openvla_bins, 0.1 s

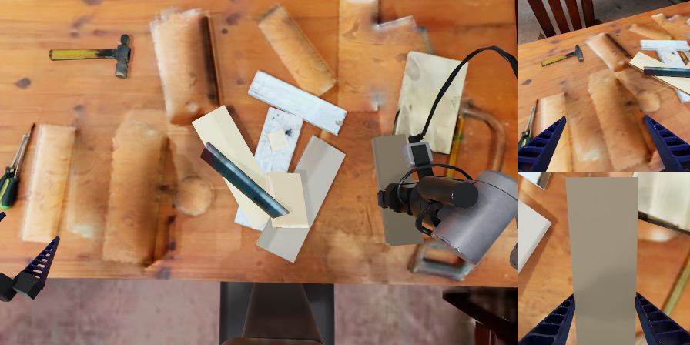R 310 39 743, -1 -13 99, 99 -13 -1, 70. L -391 96 562, 33 -70 63, 92 38 -7, 103. Camera 833, -4 -8 -100

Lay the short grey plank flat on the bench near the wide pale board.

131 136 127 128 129 135 74 128 128 128 128 128 128 255
